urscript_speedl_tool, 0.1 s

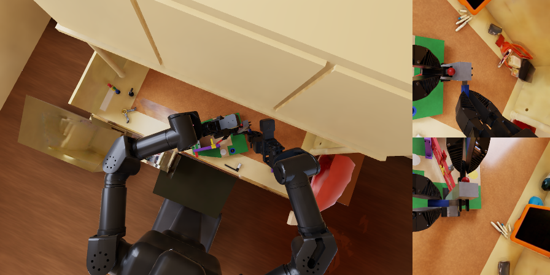R 217 942 123, -19 87 45, 97 10 22, 11. L 138 938 159, 65 74 17, 23 2 -97, 10. Camera 1126, 0 99 12, 100 0 0

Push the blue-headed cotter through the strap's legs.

speedl(in_tool([0.008, -0.004, 0.006, 0.00, 0.00, 0.00]), a=5) # right
rq_move(255) # right
speedl(in_tool([0.000, 0.000, 0.000, 0.00, 0.00, 0.00]), a=5) # left
rq_move(255) # left
